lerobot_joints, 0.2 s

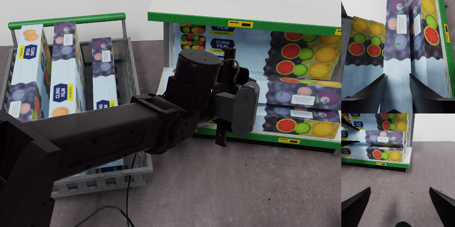R joints -3 5 0 -9 -2 0, 240 -314 111, 97 -4 -26, -4 -100 -1, 92. L joints -42 136 107 9 10 79, 484 -170 138, 57 -75 -34, -42 9 -90, 36. Camera -48 18 617, 71 -6 -70, -8 -100 0
{"right_j1.pos": -3.3, "right_j2.pos": 5.3, "right_j3.pos": 0.4, "right_j4.pos": -8.9, "right_j5.pos": -1.5, "right_j6.pos": 0.2, "right_grip.pos": 100, "left_j1.pos": -42.5, "left_j2.pos": 135.8, "left_j3.pos": 106.9, "left_j4.pos": 8.8, "left_j5.pos": 9.6, "left_j6.pos": 78.6, "left_grip.pos": 40}

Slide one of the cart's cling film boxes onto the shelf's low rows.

{"right_j1.pos": -3.3, "right_j2.pos": 5.3, "right_j3.pos": 0.4, "right_j4.pos": -8.9, "right_j5.pos": -1.5, "right_j6.pos": 0.2, "right_grip.pos": 100, "left_j1.pos": -42.6, "left_j2.pos": 135.7, "left_j3.pos": 106.8, "left_j4.pos": 8.9, "left_j5.pos": 9.0, "left_j6.pos": 78.4, "left_grip.pos": 55}
